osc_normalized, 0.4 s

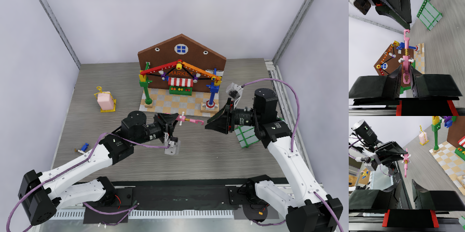R 206 -109 273, 24 95 -20, 82 -31 -48, 30. L 235 10 261, 40 -88 -24, -46 3 -89, 20. Camera -162 7 966, 50 1 -87, -1 -100 -2

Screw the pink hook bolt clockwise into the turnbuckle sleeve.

[0.118, 0.022, -0.007, -0.023, 0.165, -0.222, 0.31, 0.043, 0.055, 0.043, -0.013, -0.048, 0.019, 1.00]
